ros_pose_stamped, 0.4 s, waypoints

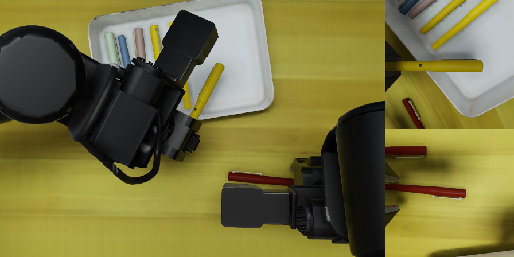R 232 -148 55, 7 0 -100, 100 0 7, 31. L 298 28 84, -12 -21 -97, -44 -86 25, 12. Camera 300 2 698, 2 2 -100, 0 -100 -2
right_pose: {position: {x: 0.2319, y: -0.1483, z: 0.0548}, orientation: {x: 0.706, y: 0.707, z: 0.026, w: 0.024}}
right_gripper: {position: 0.0309}
left_pose: {position: {x: 0.2981, y: 0.0278, z: 0.0842}, orientation: {x: 0.965, y: -0.232, z: -0.036, w: 0.120}}
left_gripper: {position: 0.0117}

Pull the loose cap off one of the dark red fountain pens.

right_pose: {position: {x: 0.2248, y: -0.1619, z: 0.0438}, orientation: {x: 0.738, y: 0.675, z: -0.001, w: 0.000}}
right_gripper: {position: 0.0318}
left_pose: {position: {x: 0.3283, y: 0.0115, z: 0.0861}, orientation: {x: 0.993, y: -0.093, z: -0.013, w: 0.069}}
left_gripper: {position: 0.0000}
